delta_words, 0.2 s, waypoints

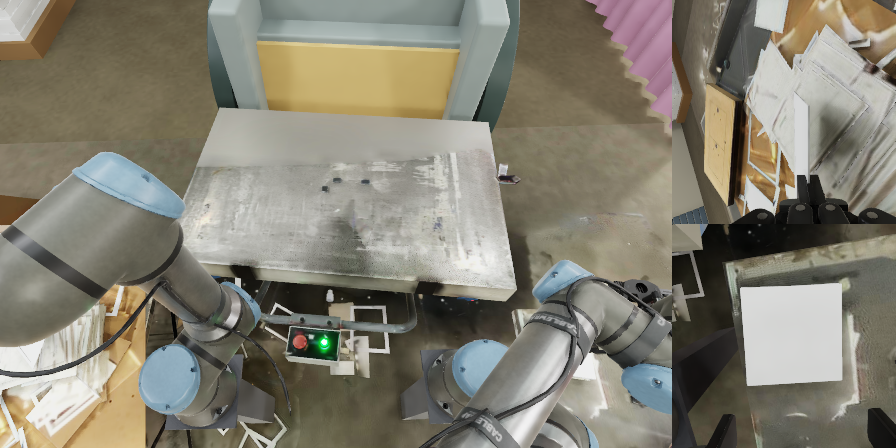R 508 801 149, 3 100 0, 99 -3 -15, 88. L -705 830 248, -48 64 -59, 40 76 50, 2. Camera 972, -2 87 50, 100 2 0

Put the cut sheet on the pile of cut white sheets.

R right 0 tipaway 0 close 1 L down 11 tipaway 0 close 2
